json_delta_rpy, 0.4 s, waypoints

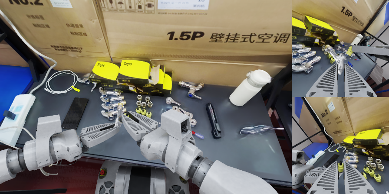R 535 40 152, 60 72 -35, 59 -69 -42, 17. L 514 93 95, 49 -79 -36, -62 -61 49, 19. Camera 353 -37 562, 53 5 -85, 5 -100 -2

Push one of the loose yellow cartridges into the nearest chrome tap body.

{"right": {"position": {"x": -0.9, "y": -1.9, "z": -1.9}, "rotation": {"roll": 0.4, "pitch": 0.4, "yaw": 0.0}, "grip": 0.00}, "left": {"position": {"x": -2.6, "y": -1.1, "z": -0.7}, "rotation": {"roll": -0.4, "pitch": 0.2, "yaw": 0.3}, "grip": 0.00}}
